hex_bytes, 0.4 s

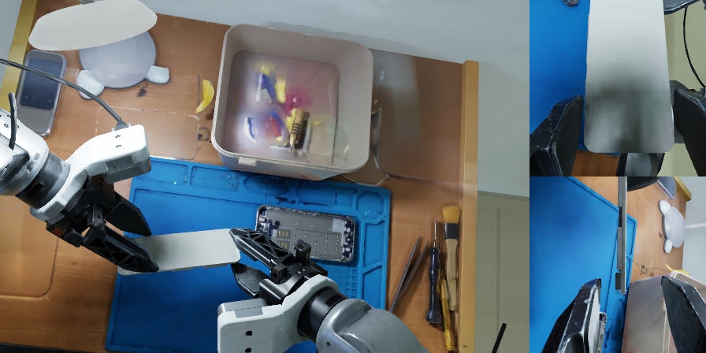R 56 590 69, -60 60 53, -6 -70 72, 37. L -36 596 74, 73 54 -42, 13 -71 -69, 55. Camera 697, 13 96 24, 99 -14 0

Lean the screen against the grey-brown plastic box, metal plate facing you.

7FE7FF8098008008008BB8098058067FE80080BD29
